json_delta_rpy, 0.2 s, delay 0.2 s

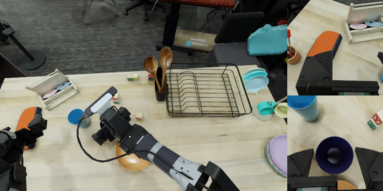R 378 147 101, 47 50 -73, 72 -69 0, 88. L 359 442 213, 81 37 -46, 41 -91 0, 93. Camera 147 -1 777, 47 -3 -88, -6 -100 0

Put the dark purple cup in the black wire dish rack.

{"right": {"position": {"x": -0.3, "y": 0.4, "z": 0.2}, "rotation": {"roll": -0.1, "pitch": -0.1, "yaw": -0.3}, "grip": 0.77}}
